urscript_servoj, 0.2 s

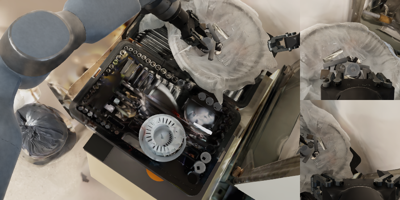R joints -102 -71 45 86 128 -28 3, 674 -265 231, 54 -8 -84, 43 -83 36, 103. L joints 158 83 -99 -28 -76 12 54, 697 -87 59, 13 -74 -66, -96 -26 11, 44. Camera 143 51 870, 36 -4 -93, 29 -95 15
servoj([-1.7764, -1.2352, 0.7913, 1.5088, 2.2302, -0.4865, 0.0527]) # right
rq_move(0) # right
servoj([2.7642, 1.4440, -1.7220, -0.4968, -1.3223, 0.2011, 0.9482]) # left
rq_move(146) # left

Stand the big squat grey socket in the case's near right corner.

servoj([2.7695, 1.4542, -1.7211, -0.4836, -1.3209, 0.1983, 0.9478]) # left
rq_move(152) # left
